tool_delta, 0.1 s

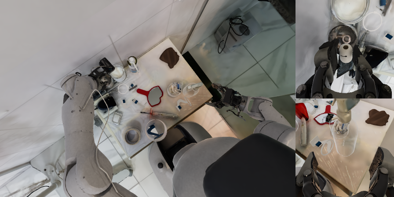R 317 862 124, -89 31 33, 35 0 94, 101. L -230 833 189, 14 93 35, 69 16 -71, 24. Camera 995, 0 99 11, 100 0 0

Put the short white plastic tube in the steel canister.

R500500500500500500499 L501494502500501505488
